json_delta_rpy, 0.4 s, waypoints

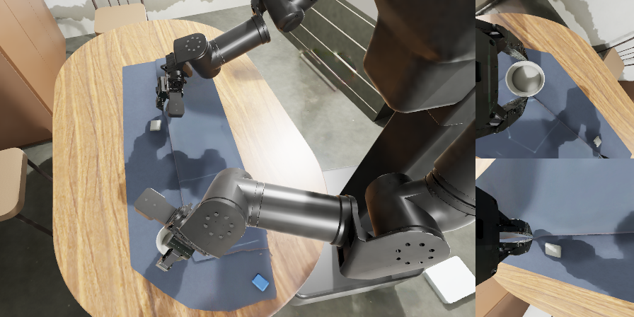R 533 -382 27, 32 -32 -89, 95 10 31, 9. L 509 149 53, 34 -26 -90, -62 -78 0, 87. Camera 390 397 749, -10 -57 -82, -99 17 1

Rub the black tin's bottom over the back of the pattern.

{"right": {"position": {"x": -0.2, "y": 0.1, "z": -0.5}, "grip": 0.00}, "left": {"position": {"x": -29.9, "y": -55.7, "z": 0.0}, "rotation": {"roll": -0.1, "pitch": 0.1, "yaw": -0.3}, "grip": 0.49}}
